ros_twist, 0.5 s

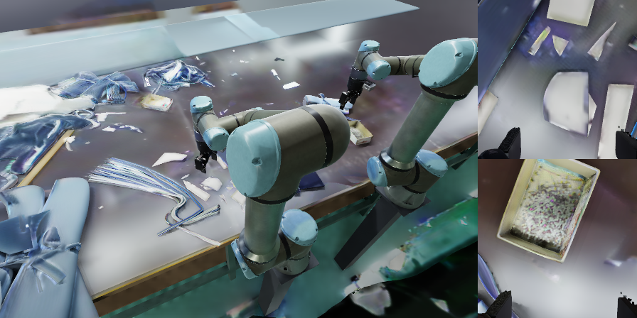R 478 -362 148, -1 0 -100, -19 98 0, 87. L 434 431 116, 1 1 -100, -61 79 0, 81. Camera -227 612 888, 61 -30 -74, -44 -90 0

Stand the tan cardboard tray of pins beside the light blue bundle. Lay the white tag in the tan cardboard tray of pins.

right_twist: {linear: {x: -0.107, y: 0.014, z: 0.004}, angular: {x: -0.01, y: 0.01, z: -0.54}}
right_gripper: {position: 0.088}
left_twist: {linear: {x: -0.001, y: 0.001, z: -0.002}, angular: {x: 0.00, y: 0.00, z: 0.00}}
left_gripper: {position: 0.081}
